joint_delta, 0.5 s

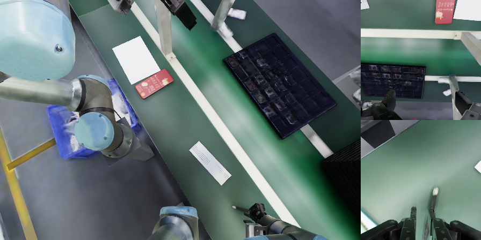R joints 59 -104 143 -121 -90 6, 288 -279 50, -13 9 -99, 59 81 -1, 20. L joints 73 -126 111 -104 -83 -16, 375 315 425, 49 -2 -87, 0 100 -3, 88. Camera 175 11 765, 14 22 -96, 84 -54 0

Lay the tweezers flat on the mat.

R497523484496512543510
